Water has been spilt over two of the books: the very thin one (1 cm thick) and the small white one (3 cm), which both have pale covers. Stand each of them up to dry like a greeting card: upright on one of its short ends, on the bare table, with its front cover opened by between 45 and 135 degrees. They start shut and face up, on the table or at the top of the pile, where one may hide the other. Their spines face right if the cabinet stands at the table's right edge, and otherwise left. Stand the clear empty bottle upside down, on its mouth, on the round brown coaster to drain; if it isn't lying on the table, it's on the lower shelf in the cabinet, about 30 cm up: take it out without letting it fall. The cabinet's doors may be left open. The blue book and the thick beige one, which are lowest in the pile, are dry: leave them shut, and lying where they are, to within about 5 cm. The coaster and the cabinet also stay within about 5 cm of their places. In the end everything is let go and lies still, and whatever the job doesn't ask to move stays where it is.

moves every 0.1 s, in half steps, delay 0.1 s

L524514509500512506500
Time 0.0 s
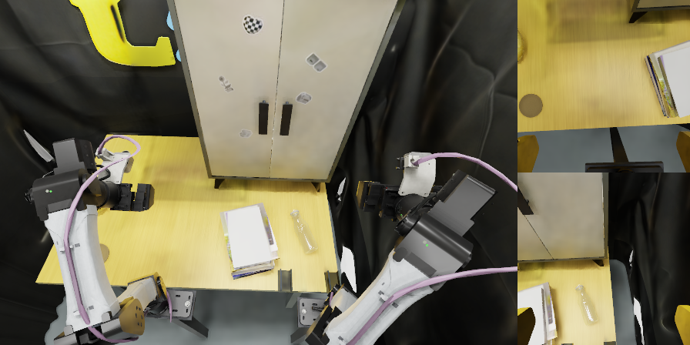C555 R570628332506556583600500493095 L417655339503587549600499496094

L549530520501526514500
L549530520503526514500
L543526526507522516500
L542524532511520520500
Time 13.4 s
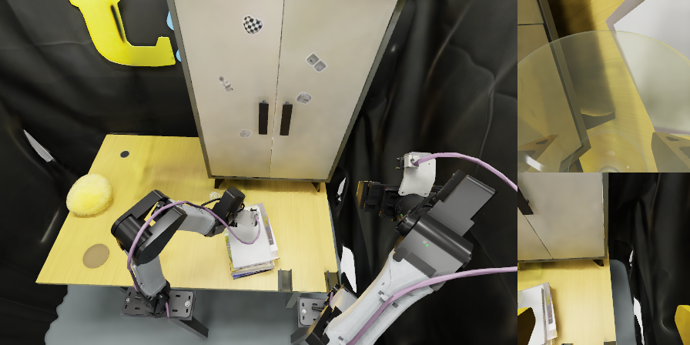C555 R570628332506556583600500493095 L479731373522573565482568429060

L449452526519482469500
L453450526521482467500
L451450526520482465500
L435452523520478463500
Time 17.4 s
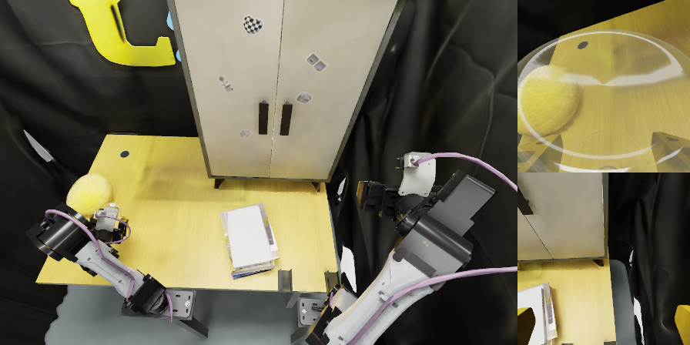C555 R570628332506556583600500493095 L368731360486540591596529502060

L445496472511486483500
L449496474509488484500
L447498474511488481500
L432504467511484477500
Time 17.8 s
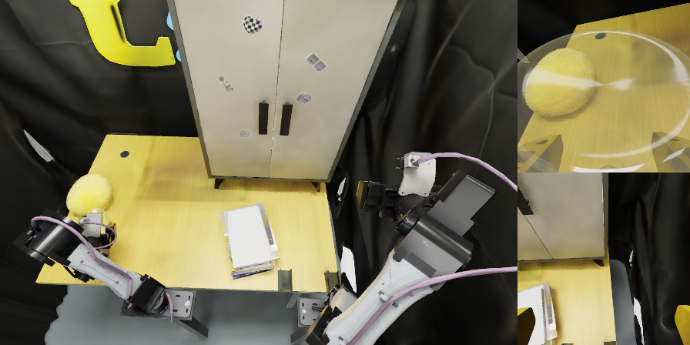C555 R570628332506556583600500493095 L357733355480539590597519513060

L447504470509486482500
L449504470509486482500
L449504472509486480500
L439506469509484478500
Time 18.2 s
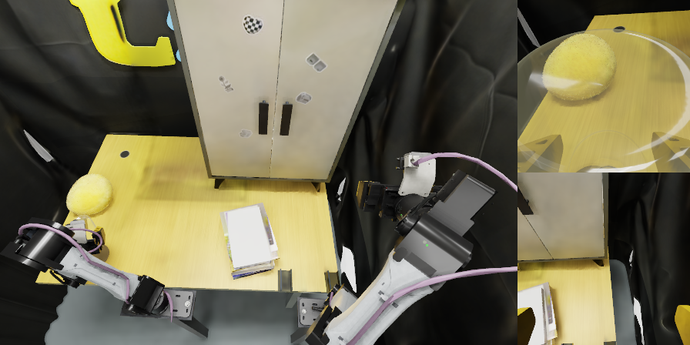C555 R570628332506556583600500493095 L347736349475539589597509524060

L453500474507488486500
L467512481507492488500
L481522489508496490500
L479528489508496490500
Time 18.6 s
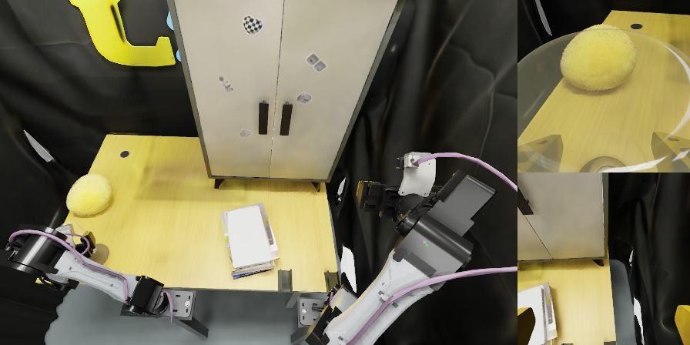C555 R570628332506556583600500493095 L340739345471540587595500531060

L482512491506496496500
L486502497506500502500
L490500502506502506500
L492504502506502506500
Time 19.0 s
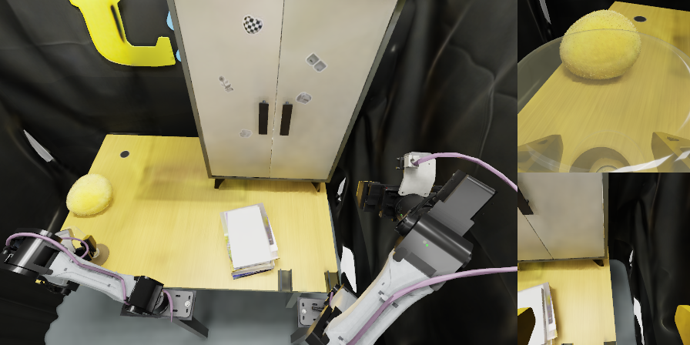C555 R570628332506556583600500493095 L338744344471541586594496534060

L492504502506502508500
L490498502506502510500
L486494503507502512500
L488494503507502512500
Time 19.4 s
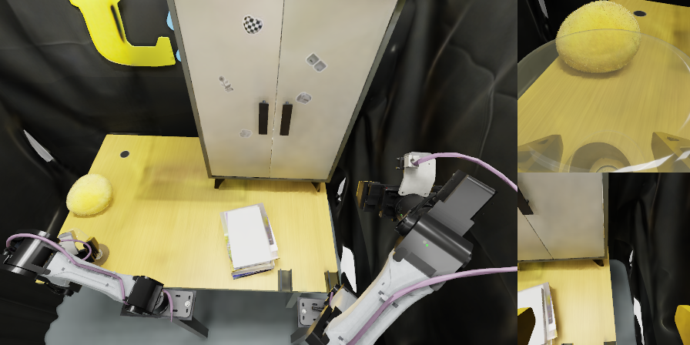C555 R570628332506556583600500493095 L339748344472542586594494534060

L488492503506502510500
L490486502506502510500
L488482503506502510500
L490480502506502510500
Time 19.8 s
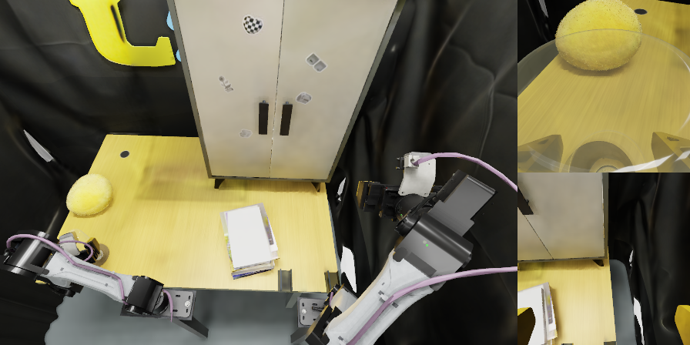C555 R570628332506556583600500493095 L339749344471541586594495534060

L490482502506502510500
L492482502506502508500
L492484500504502506500
L494490500
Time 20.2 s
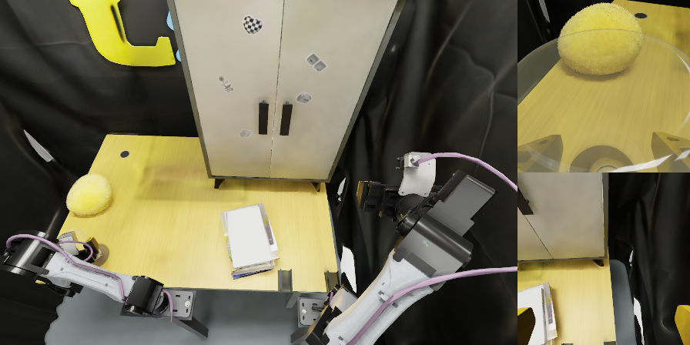C555 R570628332506556583600500493095 L338748344471539587594496533060

L496492500
L498494500
hold
hold
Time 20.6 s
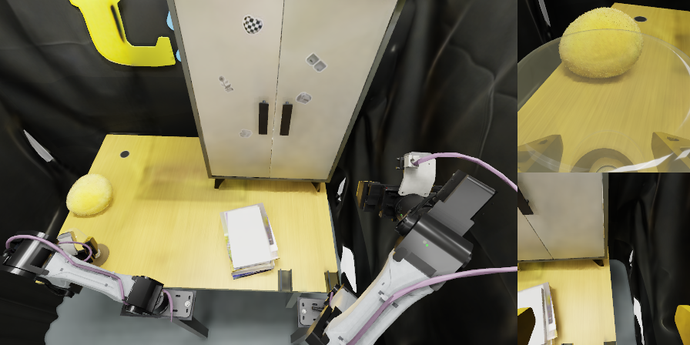C555 R570628332506556583600500493095 L338747344471538588594497533060

L500504500
L500510500
L500514500
L500520500
L502526500
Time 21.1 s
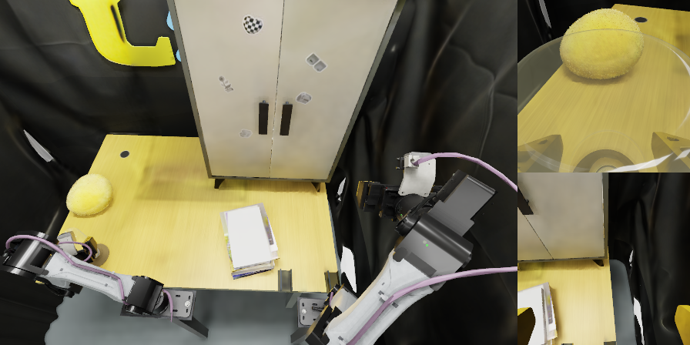C555 R570628332506556583600500493095 L337748344471538588595498533060

L502524500
L502524500
L502524500
L502524500
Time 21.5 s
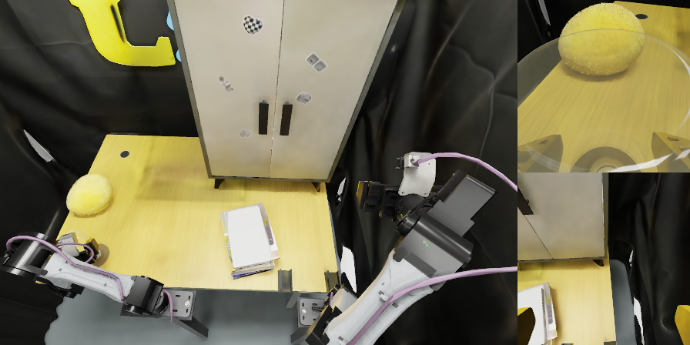C555 R570628332506556583600500493095 L337750344471537588595498532060

L504528498
L506534496
L500500500500500500500
L500500500500500500500
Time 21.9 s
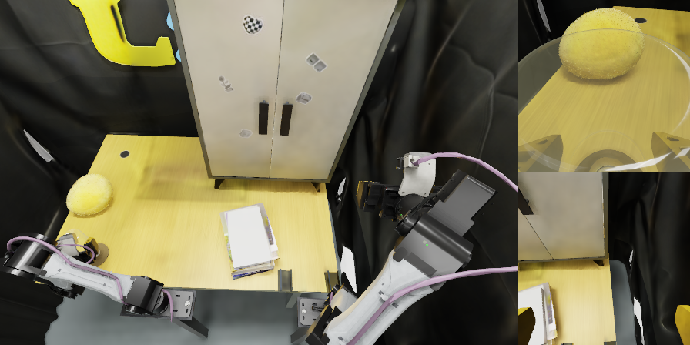C555 R570628332506556583600500493095 L337750345471535589595500531060

hold
hold
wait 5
L502502500498500498520
L502502500498500498520
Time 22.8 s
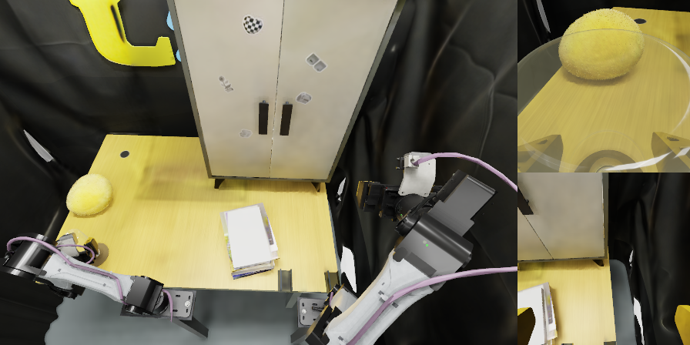C555 R570628332506556583600500493095 L337750345471534589595500531067

L500502500500500498513
hold
hold
hold
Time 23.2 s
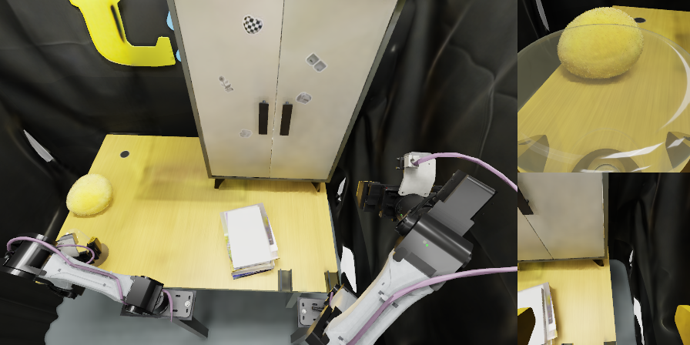C555 R570628332506556583600500493095 L337751345472535589595499531080

L502496490500500502515
L505492480500500502515
L511486467500500502508
L516480459
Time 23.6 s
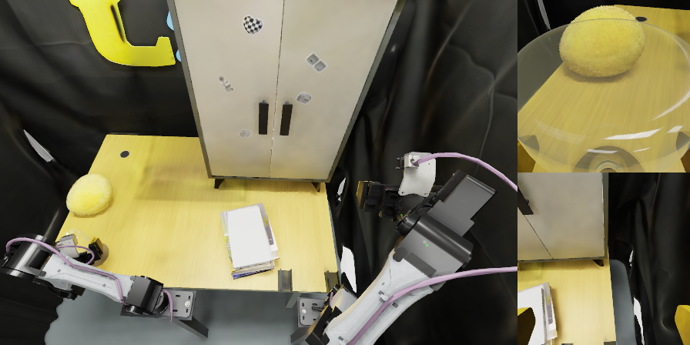C555 R570628332506556583600500493095 L337751342470536589595499532094

L522464449
L527452443
L533446436
L539444434502506500500
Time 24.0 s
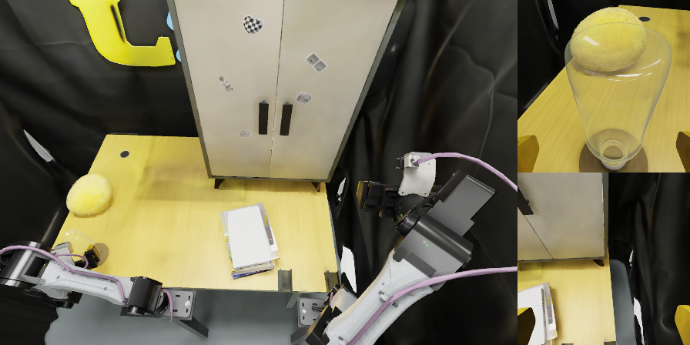C555 R570628332506556583600500493095 L338745334468535588594500534094

L540420458509502486500
L541394484515498471500
L550374510520496461500
L557368519524494451500
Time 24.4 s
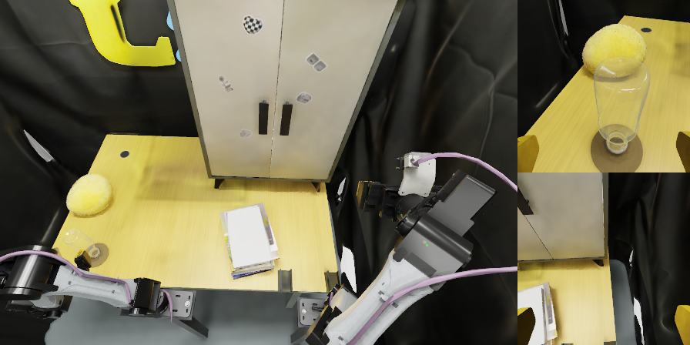C555 R570628332506556583600500493095 L340726326465533588593498538094

L577388530525492439500
L590406540525492429500
L604428549521494423500
L606442551516496421500
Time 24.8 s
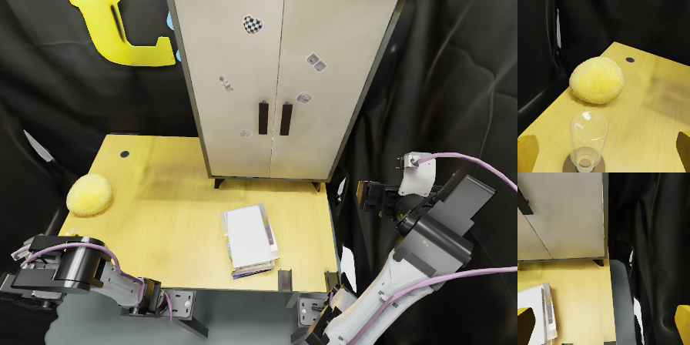C555 R570628332506556583600500493095 L350705331469530590589476539094

L600464549511496423500
L594486544505494428500
L580502536499494434500
L578510534495494438500
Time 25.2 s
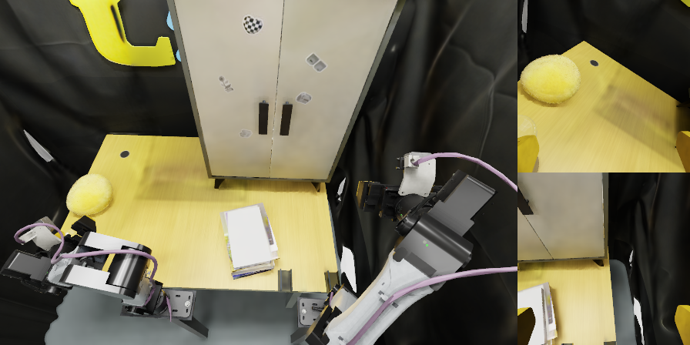C555 R570628332506556583600500493095 L364696340479533592580451535094

L576510535491496442500
L574510535490496448500
L576514533486498453500
L578516532482498455500
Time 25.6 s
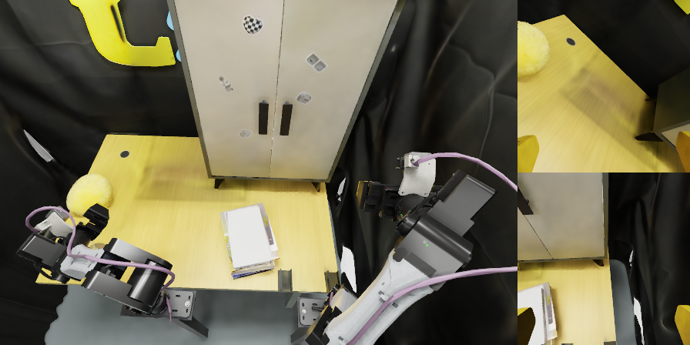C555 R570628332506556583600500493095 L376694346490539592568436535094

L575518531482498457500
L577520528478498459500
L575520527474498463500
L575520527472500465500
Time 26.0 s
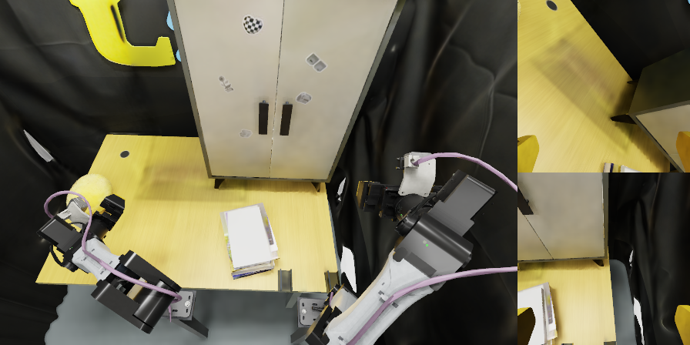C555 R570628332506556583600500493095 L389695352501546589559428537094

L573518525471500471500
L571512523471500477500
L571510523471502481500
L543506514477496487500
